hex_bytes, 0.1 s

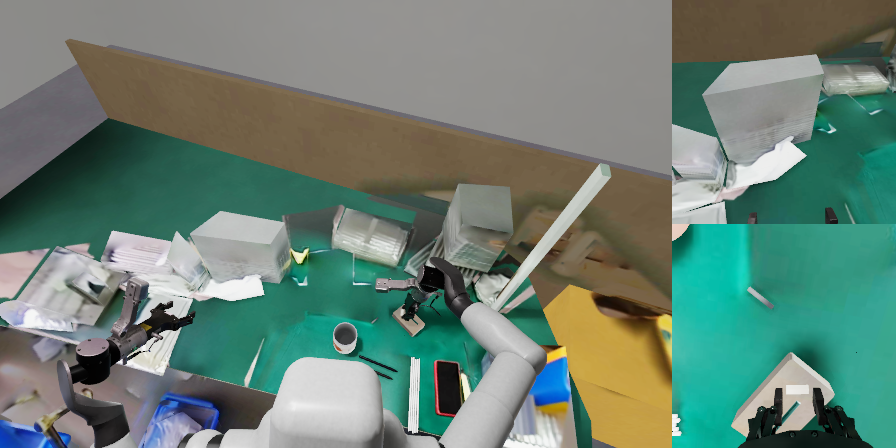R 255 1178 544, -17 99 3, 19 0 98, 31. L -424 933 431, 34 58 74, 92 -3 -40, 71. Camera 1217, 1 78 62, 100 -1 0

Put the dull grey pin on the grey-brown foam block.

8028077E58008008007DB800800800800800800000
